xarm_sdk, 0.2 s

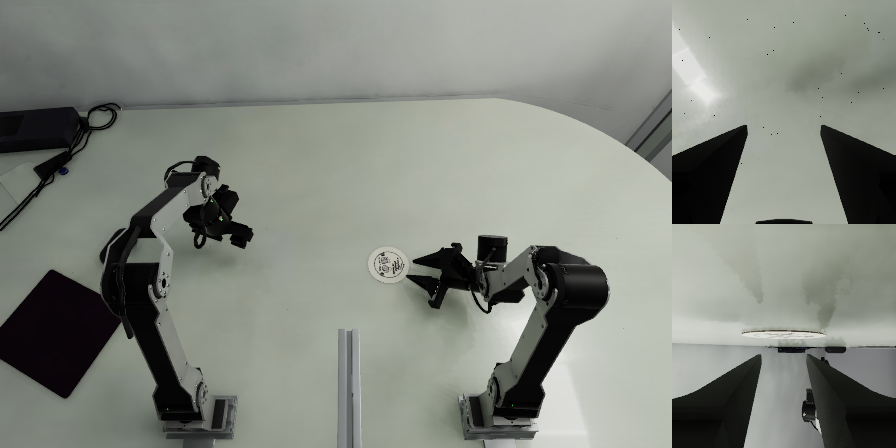R 310 -166 32, 40 77 -50, -89 46 -1, 40. L 376 268 60, 8 -12 -99, 37 93 -8, 64. Camera -106 8 897, 53 1 -85, -1 -100 -1
right.set_servo_cartesian([310.0, -166.4, 32.4, -178.5, 60.2, -115.9])
right.set_gripper_position(389)
left.set_servo_cartesian([376.4, 268.0, 59.8, -175.4, 6.6, 158.7])
left.set_gripper_position(622)

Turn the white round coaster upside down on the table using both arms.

right.set_servo_cartesian([308.9, -167.3, 18.0, -182.4, 59.7, -119.2])
right.set_gripper_position(391)
left.set_servo_cartesian([372.5, 189.0, 58.0, -174.3, 5.6, 155.3])
left.set_gripper_position(559)
